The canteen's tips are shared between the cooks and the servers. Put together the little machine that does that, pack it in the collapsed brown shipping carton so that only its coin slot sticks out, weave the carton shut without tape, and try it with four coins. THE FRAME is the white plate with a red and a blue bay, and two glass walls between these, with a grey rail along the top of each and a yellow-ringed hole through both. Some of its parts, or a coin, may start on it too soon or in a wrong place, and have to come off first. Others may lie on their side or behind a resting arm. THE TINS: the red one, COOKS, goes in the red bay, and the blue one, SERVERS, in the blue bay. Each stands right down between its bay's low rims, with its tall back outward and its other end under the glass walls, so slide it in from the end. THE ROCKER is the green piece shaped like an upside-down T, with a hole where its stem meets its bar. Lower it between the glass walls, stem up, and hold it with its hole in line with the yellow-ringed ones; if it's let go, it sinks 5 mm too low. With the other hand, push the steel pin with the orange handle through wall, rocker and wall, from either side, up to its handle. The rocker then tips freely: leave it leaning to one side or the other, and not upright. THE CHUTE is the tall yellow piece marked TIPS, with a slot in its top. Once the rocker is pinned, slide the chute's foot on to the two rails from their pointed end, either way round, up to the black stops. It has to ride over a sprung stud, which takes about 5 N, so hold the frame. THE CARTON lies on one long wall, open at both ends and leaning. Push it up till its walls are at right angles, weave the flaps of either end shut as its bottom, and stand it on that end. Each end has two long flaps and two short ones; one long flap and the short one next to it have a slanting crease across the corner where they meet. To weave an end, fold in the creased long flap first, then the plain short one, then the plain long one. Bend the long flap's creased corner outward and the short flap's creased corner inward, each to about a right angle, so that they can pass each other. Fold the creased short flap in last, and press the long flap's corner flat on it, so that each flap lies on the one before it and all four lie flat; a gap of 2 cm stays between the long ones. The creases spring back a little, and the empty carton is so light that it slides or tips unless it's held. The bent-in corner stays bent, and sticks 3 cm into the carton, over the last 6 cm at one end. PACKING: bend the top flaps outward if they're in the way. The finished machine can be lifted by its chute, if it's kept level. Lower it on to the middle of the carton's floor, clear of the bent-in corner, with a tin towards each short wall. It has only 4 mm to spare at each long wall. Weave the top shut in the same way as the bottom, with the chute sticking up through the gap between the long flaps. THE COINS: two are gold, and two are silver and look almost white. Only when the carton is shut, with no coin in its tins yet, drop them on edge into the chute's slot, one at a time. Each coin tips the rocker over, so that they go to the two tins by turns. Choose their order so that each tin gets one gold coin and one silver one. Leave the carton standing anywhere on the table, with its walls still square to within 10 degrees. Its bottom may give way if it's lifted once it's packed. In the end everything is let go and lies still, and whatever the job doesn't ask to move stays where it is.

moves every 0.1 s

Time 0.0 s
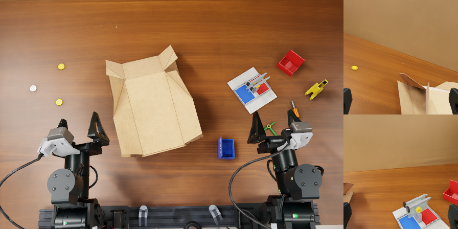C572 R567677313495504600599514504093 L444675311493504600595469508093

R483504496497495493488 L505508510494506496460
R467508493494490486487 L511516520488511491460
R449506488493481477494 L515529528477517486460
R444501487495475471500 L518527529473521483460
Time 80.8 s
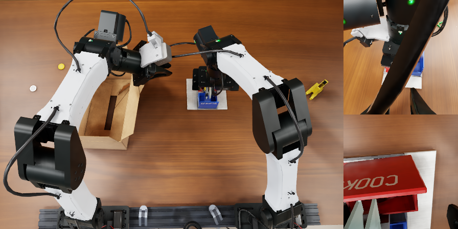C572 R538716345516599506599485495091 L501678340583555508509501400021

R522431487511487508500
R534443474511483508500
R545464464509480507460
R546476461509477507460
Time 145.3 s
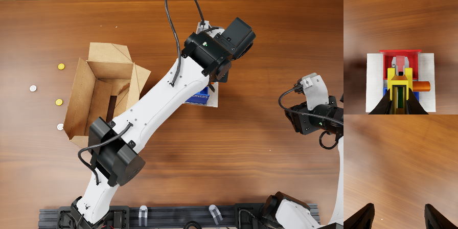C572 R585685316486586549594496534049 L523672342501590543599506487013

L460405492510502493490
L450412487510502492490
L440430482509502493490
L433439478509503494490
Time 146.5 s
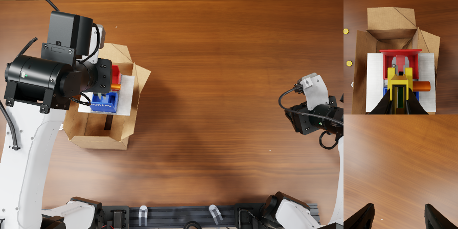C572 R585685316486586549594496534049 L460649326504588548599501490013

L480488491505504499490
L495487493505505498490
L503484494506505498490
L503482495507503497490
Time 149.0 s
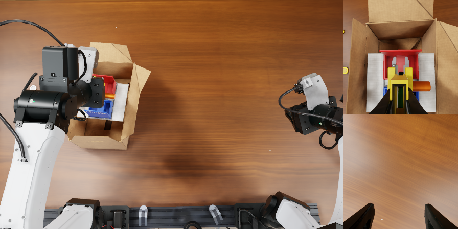C572 R585685316486586549594496534049 L455670327507584554599500486013

L499555492497502500490
L500556491497501500490
L500557490495501500490
L500559490494501501490
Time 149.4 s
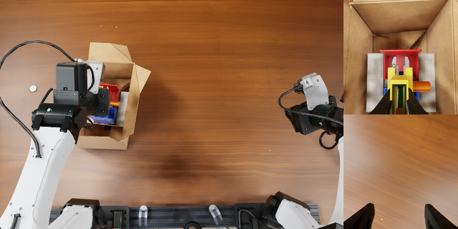C572 R585685316486586549594496534049 L455686327508584554599500486013

L500551490495501500490
L500544489495501501490
L500531488495501501490
L500521491495501501490
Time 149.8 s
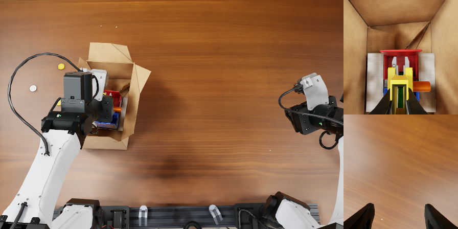C572 R585685316486586549594496534049 L455695326508584554599500486013

L500516492496501501490
L500515493496501500490
L500514492496501500490
L500515492496501501490
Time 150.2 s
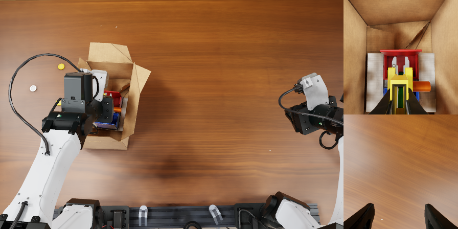C572 R585685316486586549594496534049 L455696326508584553599500486013

L500513493496501500490
L500508496
L500505496
L500505496
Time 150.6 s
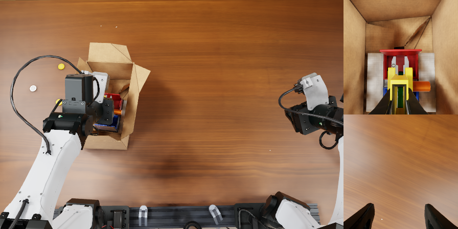C572 R585685316486586549594496534049 L454697325508585552599500485013

L500505497
L500504497
L500504497
L500504497
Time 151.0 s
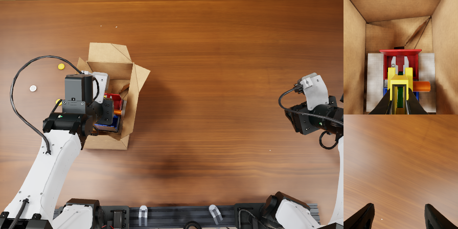C572 R585685316486586549594496534049 L454698325508585552599500485013

L500503497
L500503497
L500503497
L500503497
L500502498
L500502498
L500502498
L500502498
L500502498
L500502499
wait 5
L499497500
L498493501500500501490
L498497501
L497501501
L497501502501500501526
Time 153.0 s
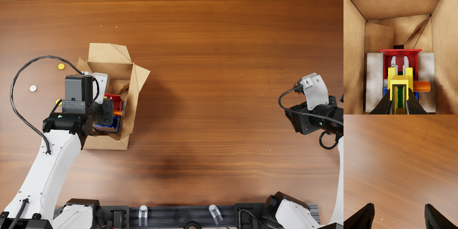C572 R585685316486586549594496534049 L454698324508586551599499485016

L497501500500500501526
L497499502501500501517
L498490508505500501500
L498488509505500500500
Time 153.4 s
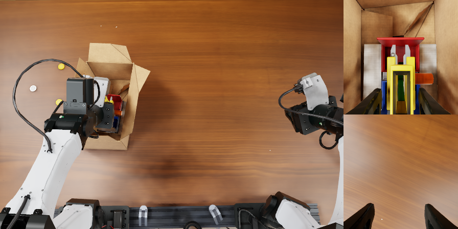C572 R585685316486586549594496534049 L454701322508588547599499485037

L498488509505500500500
L498488509505500500500
L500488509505500500500
L500468508506500500500
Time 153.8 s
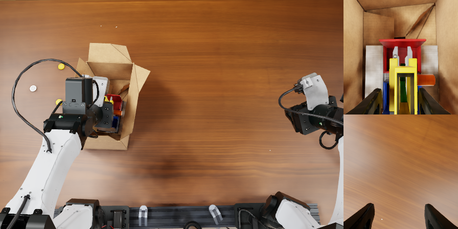C572 R585685316486586549594496534049 L454701323508588548599499485037

L500448507506500500500
L508436514501495503500
L516437520496491507500
L532454532491488512500
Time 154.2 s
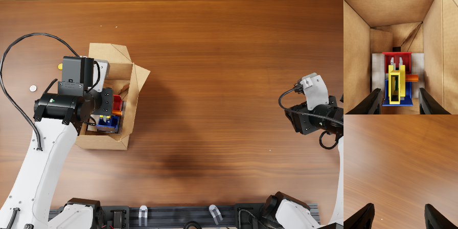C572 R585685316486586549594496534049 L459681326505589544599502485037

L540471540488486516500
L547488546490485520463
L548496549493486523463
L546507545498489522489
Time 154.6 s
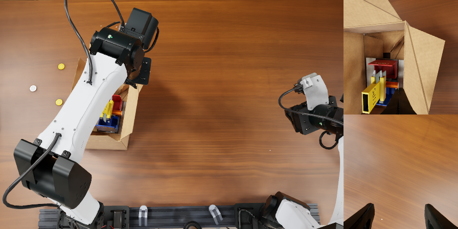C572 R585685316486586549594496534049 L477677339485595528597519488000

L544514543501492519500
L526524528503494514500
L511532517504494509500
L498531503504495506500
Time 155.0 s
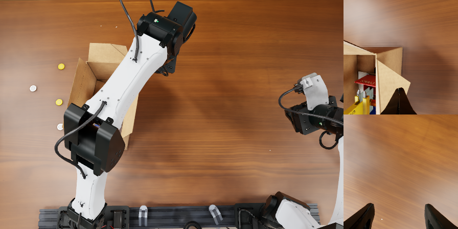C572 R585685316486586549594496534049 L487685349474592529595529492000

L493533492502496505500
L484530486500498505500
L477519486500499504500
L485499497500490494500
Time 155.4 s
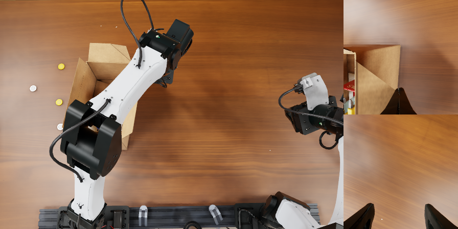C572 R585685316486586549594496534049 L485696347472592528595531493000

L494487507498482485500
L499481525500474475500
L504485538502469470500
L502496541499470471500
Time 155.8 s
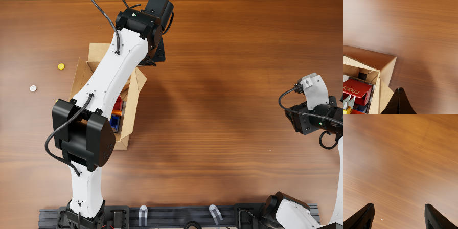C572 R585685316486586549594496534049 L482687357489596526598507517000

L501501540498472472500
L501501534498483481500
L500500526497493490500
L494502514497498496500
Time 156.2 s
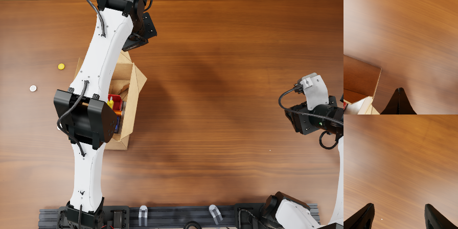C572 R585685316486586549594496534049 L481684369503597525593489534000

L487507506
L487508499
L491507497
L498503496
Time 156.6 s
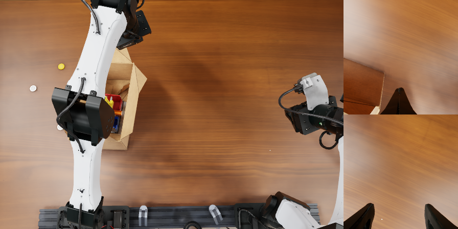C572 R585685316486586549594496534049 L477685370503597524593488535000

L501501497
L500501497
L500501497
L500501497
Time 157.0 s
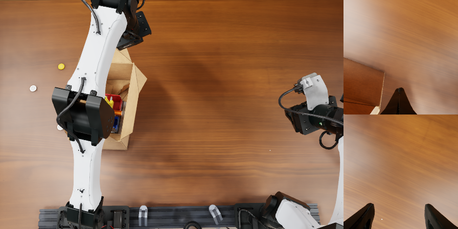C572 R585685316486586549594496534049 L477686370503597523593488535000

L500499498
L500497499
L500497499
L500497499
L500497500
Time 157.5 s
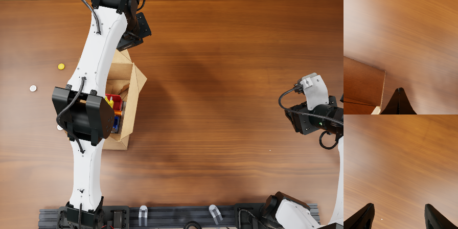C572 R585685316486586549594496534049 L477687370503598522593489535000

L500496500
L500497500
L500498500
L499500501
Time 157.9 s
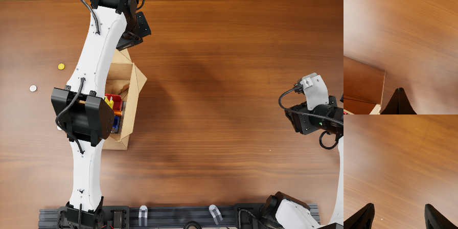C572 R585685316486586549594496534049 L477686370503597523593489535000

hold
hold
L493500496500499500500
L486499492
L484495485
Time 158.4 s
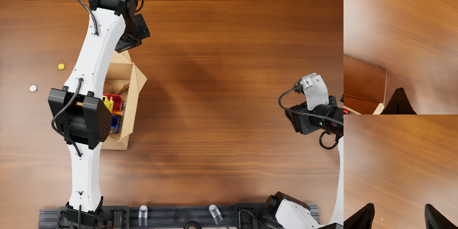C572 R585685316486586549594496534049 L475686368503597522593489535000

L483491483
L487492481
L489495479
L487501479
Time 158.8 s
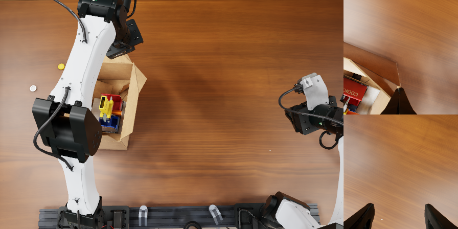C572 R585685316486586549594496534049 L472683361503597524593488535000

L485504480
L483509485
L481512488499499499500
L495500476498501502500
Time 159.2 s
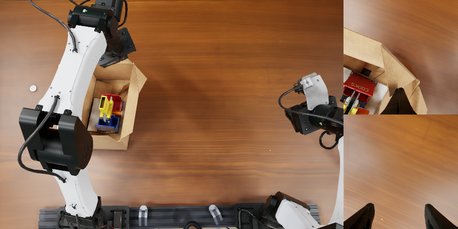C572 R585685316486586549594496534049 L467684357503597525593488536000

L509487462497504504500
L524478448499513506500
L534478441501521507500
L537484436500524507500
